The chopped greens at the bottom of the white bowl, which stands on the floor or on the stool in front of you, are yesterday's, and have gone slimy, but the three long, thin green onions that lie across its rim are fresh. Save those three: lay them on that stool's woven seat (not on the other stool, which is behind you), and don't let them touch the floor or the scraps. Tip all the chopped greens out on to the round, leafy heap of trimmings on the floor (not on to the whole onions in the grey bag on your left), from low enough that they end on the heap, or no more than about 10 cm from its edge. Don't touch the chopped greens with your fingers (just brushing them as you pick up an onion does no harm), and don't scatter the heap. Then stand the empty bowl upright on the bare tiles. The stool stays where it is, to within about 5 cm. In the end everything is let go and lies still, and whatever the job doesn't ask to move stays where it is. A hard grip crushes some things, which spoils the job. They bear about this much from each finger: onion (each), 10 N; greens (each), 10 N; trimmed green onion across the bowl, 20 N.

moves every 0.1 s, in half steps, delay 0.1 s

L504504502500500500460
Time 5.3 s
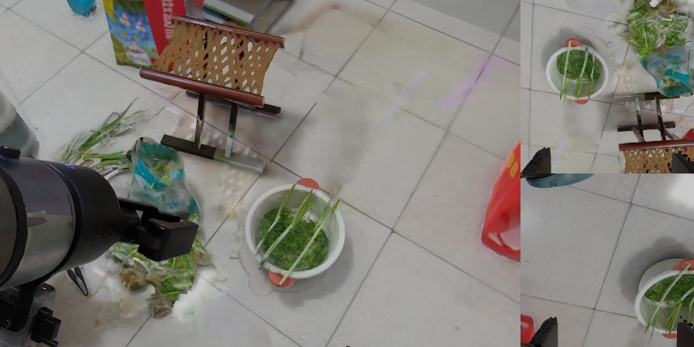C560 R546678272518588545406502533088 L472600300517587546407498537088

L508510505498500501460
L521530515497502502460
L531546523493504504465
L553576540489506505480
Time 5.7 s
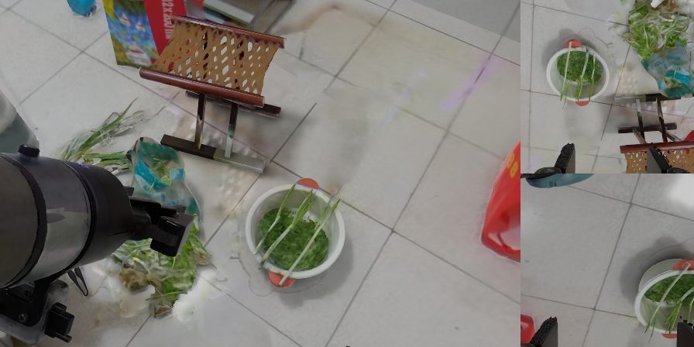C560 R546678272518588545406502533088 L475605302517588544408498538048

L566592551487506506489
L576608559485506507500
L575606557486506508500
L574610556485506507500
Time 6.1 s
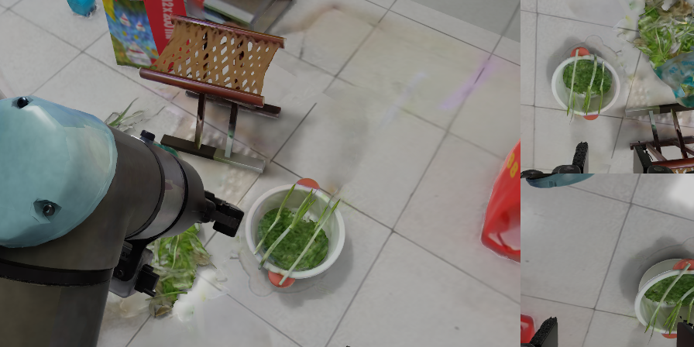C560 R546678272518588545406502533088 L487622312514592536409498542037

L573612554485506507500
L567616553485506507500
L565616549486506508500
L561620547488506507500
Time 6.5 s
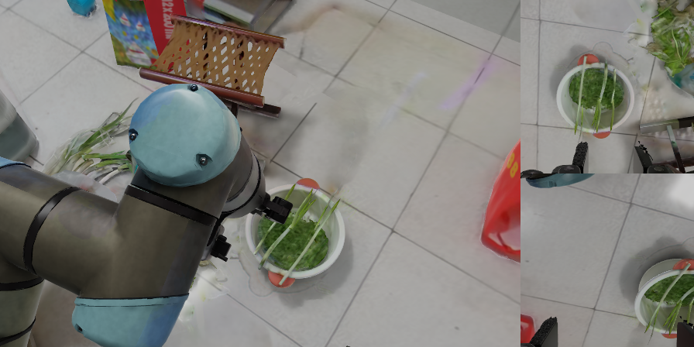C560 R546678272518588545406502533088 L500643321512596527411498546037

L560622545487506506500
L557626543487506506500
L555626541487506506500
L551630537488504507500
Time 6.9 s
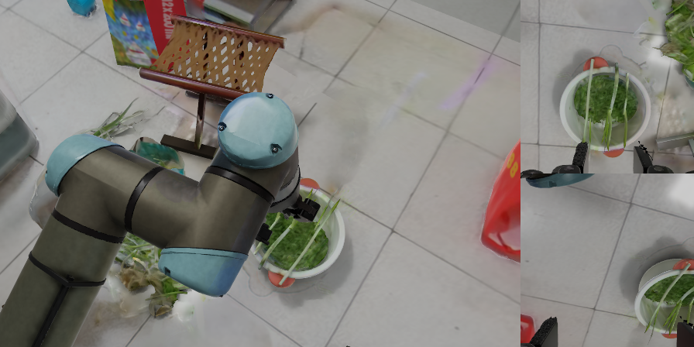C560 R546678272518588545406502533088 L511666329509598519413498550037

L548630536490504506500
L543634532490504506500
L542634531489506505500
L538636528489506505500
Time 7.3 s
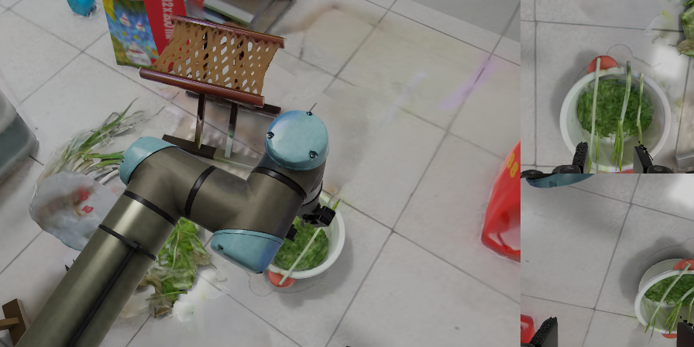C560 R546678272518588545406502533088 L519690335505599512415499552037

L537636527489504505500
L532638522491504505500
L531638521491504505500
L529632520491504505500
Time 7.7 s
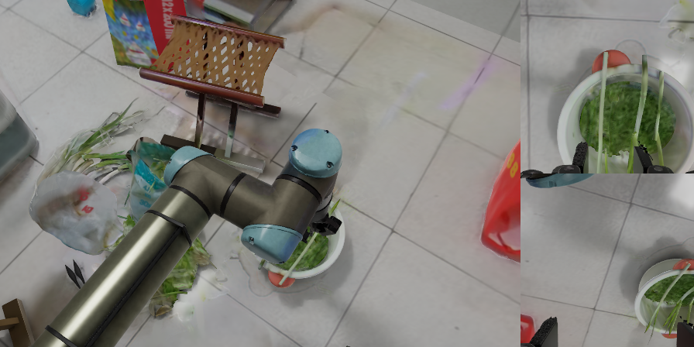C560 R546678272518588545406502533088 L525714340503600506416499554037

L527624521490504503500
L522600517492504502500
L517582513495504503500
L511554507
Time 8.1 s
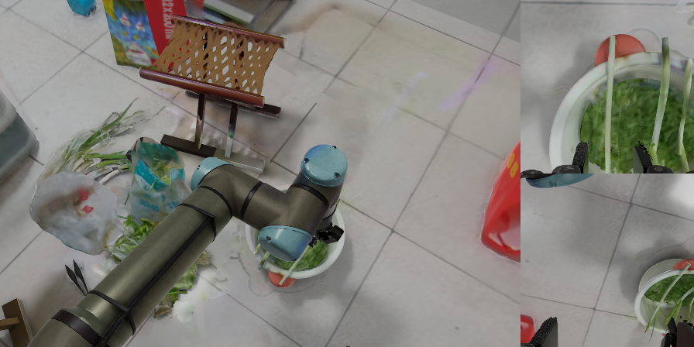C560 R546678272518588545406502533088 L529734343501600501417500556037

L508538505
L504516502
L501508502
hold
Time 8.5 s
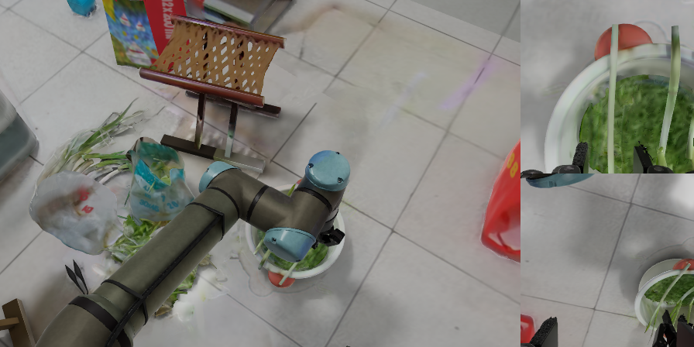C560 R546678272518588545406502533088 L530738344500600500418500557037

hold
L501514502498500501489
L503526505498500501489
L505556511500498500489
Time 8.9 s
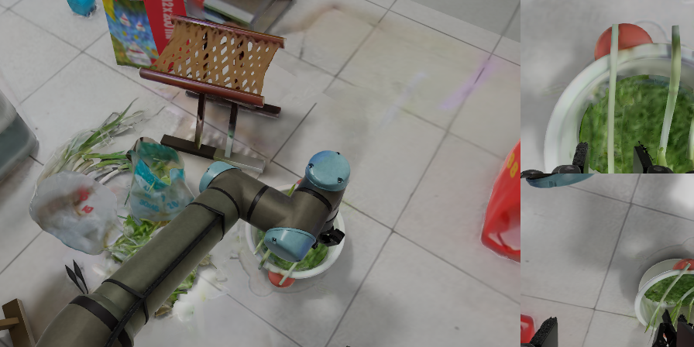C560 R546678272518588545406502533088 L530740344500600500418500557027

L508576516
L506586517
L504580514
L502566508
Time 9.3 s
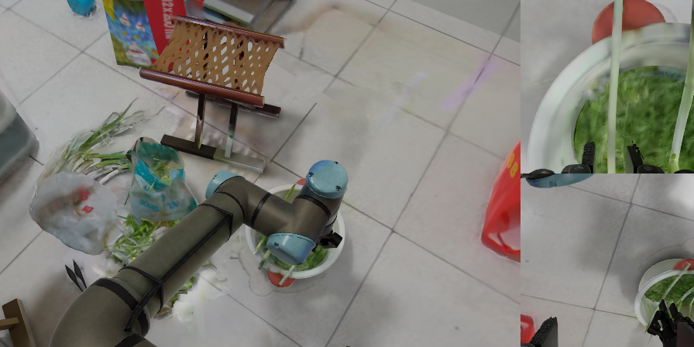C560 R546678272518588545406502533088 L532754347500600500417500556026

L502554503
L501534502
L499524498
L497512499
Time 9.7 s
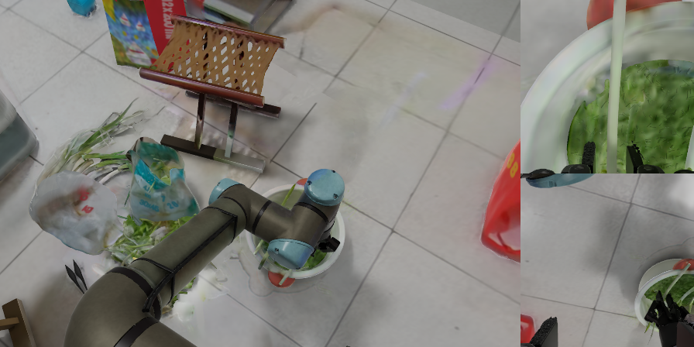C560 R546678272518588545406502533088 L532761347500600500417500556026

L497506499
L500502500
hold
L500500500498500501483
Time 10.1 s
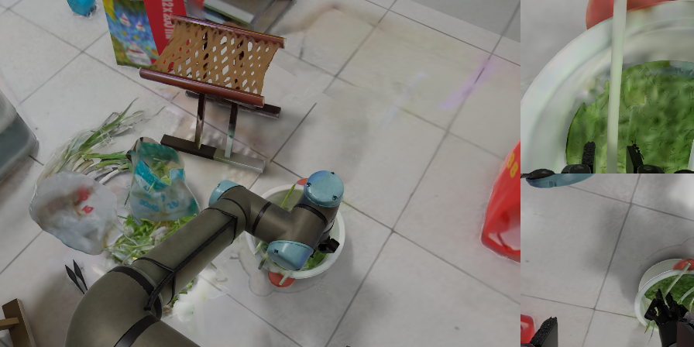C560 R546678272518588545406502533088 L532762347500600500417500556026

L500500500500500500483
L501500502500500500483
hold
hold
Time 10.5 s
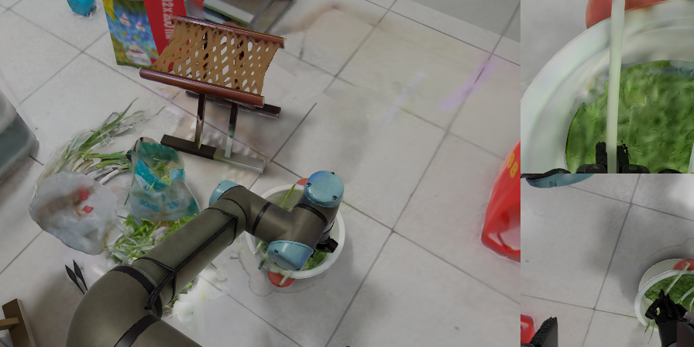C560 R546678272518588545406502533088 L532762347500600500417500556009

hold
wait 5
L500488500
L500476500
L500440500
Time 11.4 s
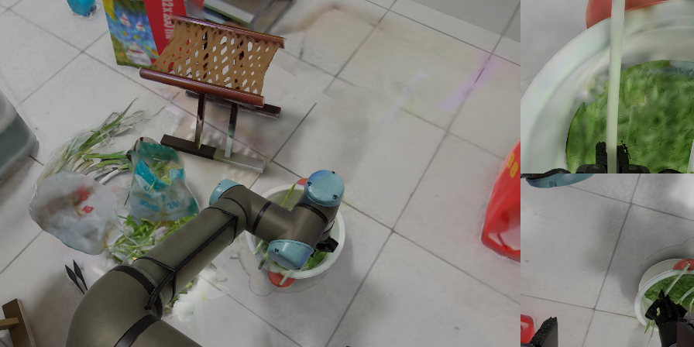C560 R546678272518588545406502533088 L532761347500600500417500556009

L500414500
L500386500
L500380500
L500402500
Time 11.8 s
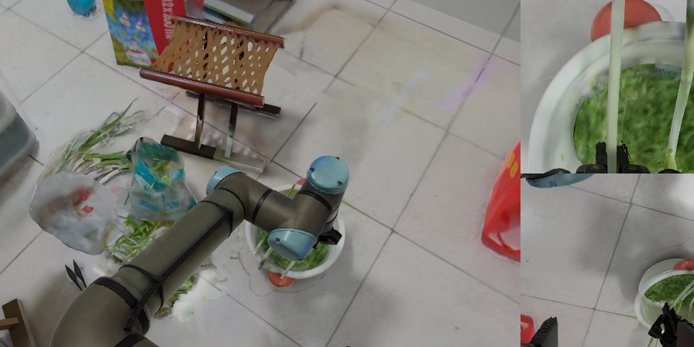C560 R546678272518588545406502533088 L532743347500600500417500556009

L500432500
L500472500
L500486500
hold
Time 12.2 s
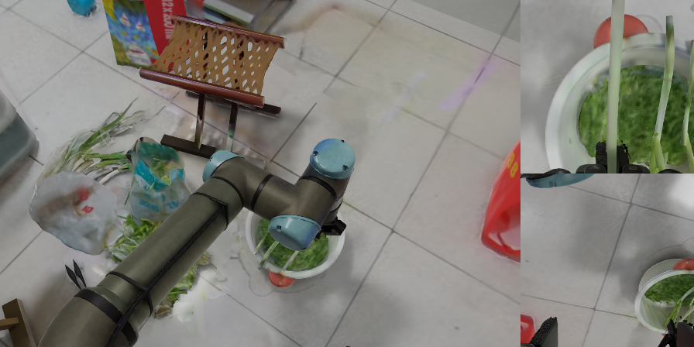C560 R546678272518588545406502533088 L532735347500600500417500556009

hold
L496490509499494498500
L493482519501490497500
L480460545501476495500
L472448562503468493500
L461426587504454491500
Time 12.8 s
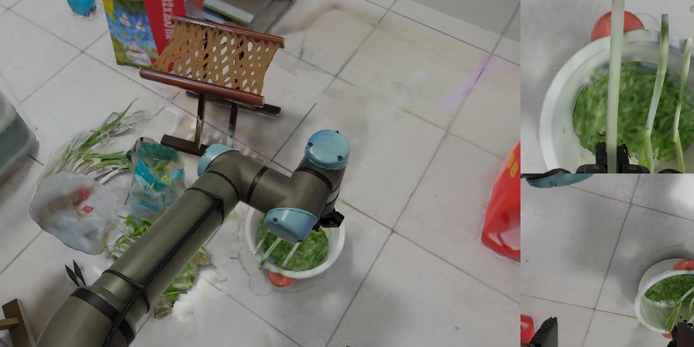C560 R546678272518588545406502533088 L529729354502600501411502545009

L458418593504450488500
L455412600504446488500
L455414600504446488500
L456416601504446488500
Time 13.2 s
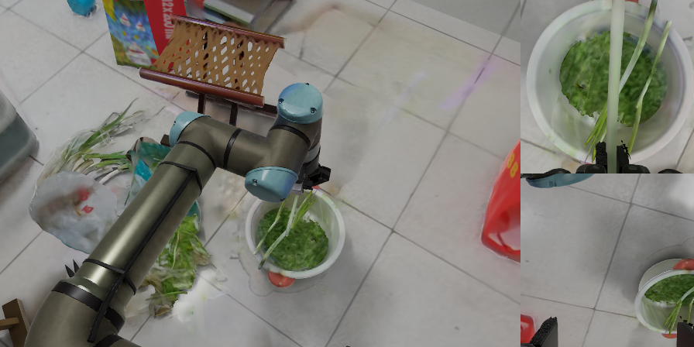C560 R546678272518588545406502533088 L521714371508599505401507515009

L455416603504446488500
L453418604504448488500
L453420604504446488500
L451428607504446488500
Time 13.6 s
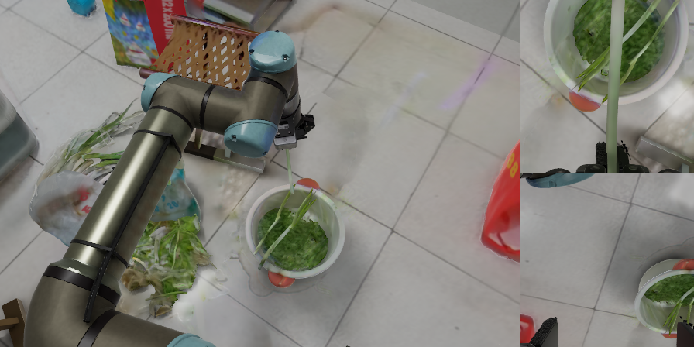C560 R546678272518588545406502533088 L513699390513598512403515482009

L451434612504446488500
L447444617504446488500
L446452619504446488500
L444466623503446489500
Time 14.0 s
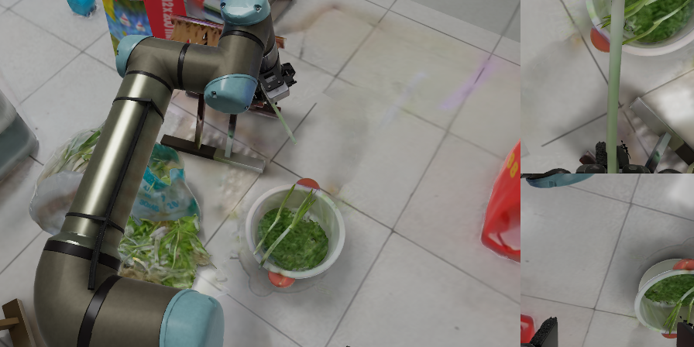C560 R546678272518588545406502533088 L503687411515597520416523450009

L445476625503448489500
L443494626503450489500
L440506625504452488500
L442520624503454489500
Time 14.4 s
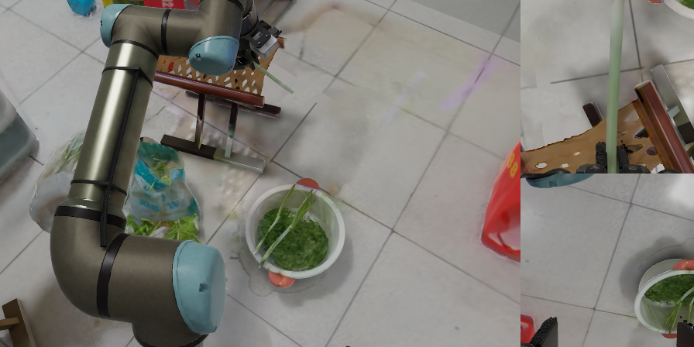C560 R546678272518588545406502533088 L493685434514595527438529427009

L442524624504456491500
L449530613502460492500
L452534602503464493500
L463542578501472495500
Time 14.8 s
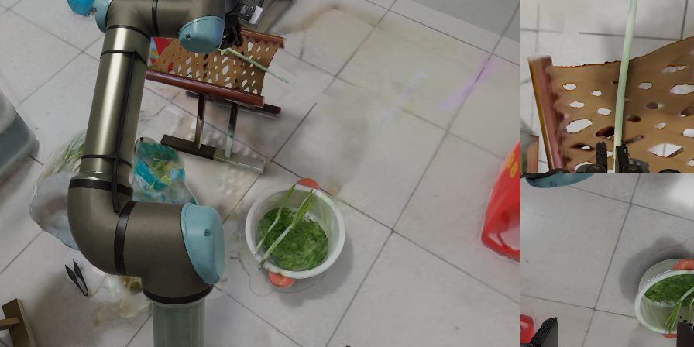C560 R546678272518588545406502533088 L484690455512594532460534415009

L470550563502478496500
L482550536501488497500
L488548523501492497500
L495536508
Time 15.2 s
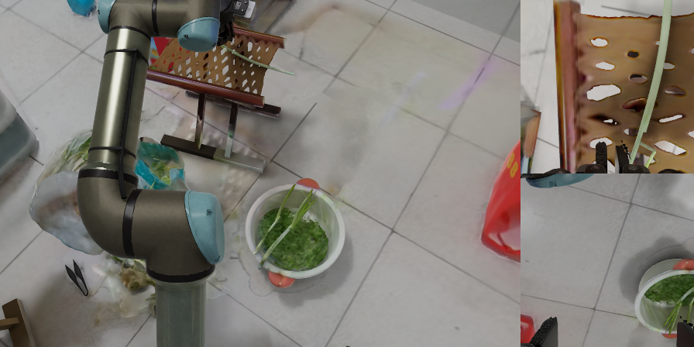C560 R546678272518588545406502533088 L480698463510593534470536412009

L498528504
L498510501
hold
hold
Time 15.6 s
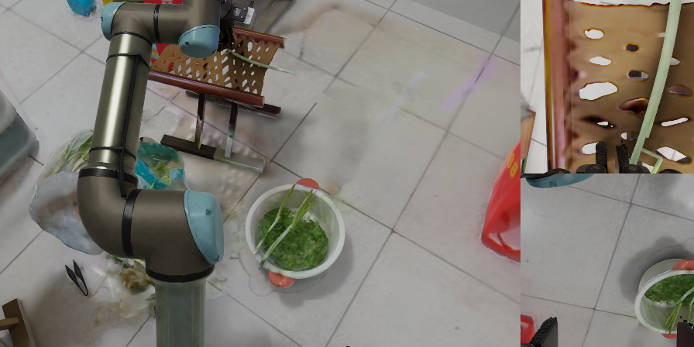C560 R546678272518588545406502533088 L480702464510594534471535411009

hold
hold
hold
L500488500500500500516
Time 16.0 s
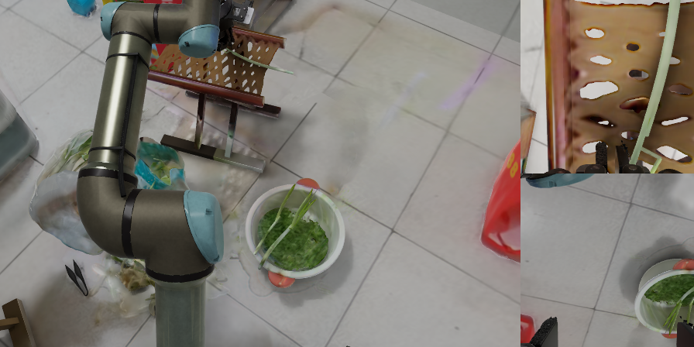C560 R546678272518588545406502533088 L480702464510594534471535411009

L500480500500500500516
L511462491500500500516
L523458479
L549466458500502500500
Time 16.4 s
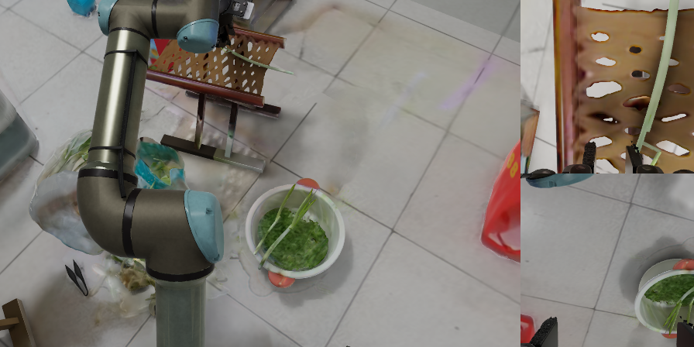C560 R546678272518588545406502533088 L481696462511594534471535411025

L567480445500504500500
L579498438
L579500438500504500500
L579502438500504500500
